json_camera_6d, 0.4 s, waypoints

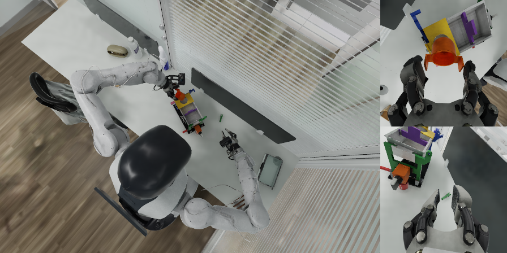R 224 26 1143, -44 -82 38, 78 -55 -29, 25. L -89 -210 1123, 49 31 82, 5 92 -38, 76. Camera 1312, 1 -22 -98
{"right": {"position": [0.224, 0.026, 1.143], "rotation": [-0.443, -0.170, -0.880, 0.782, -0.553, -0.286], "gripper": 0.025}, "left": {"position": [-0.089, -0.210, 1.123], "rotation": [0.872, -0.227, -0.434, 0.050, 0.923, -0.382], "gripper": 0.076}}

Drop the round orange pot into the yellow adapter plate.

{"right": {"position": [0.224, 0.027, 1.143], "rotation": [-0.443, -0.169, -0.881, 0.782, -0.554, -0.287], "gripper": 0.026}, "left": {"position": [-0.063, -0.205, 1.131], "rotation": [0.891, 0.390, -0.234, -0.435, 0.881, -0.189], "gripper": 0.036}}
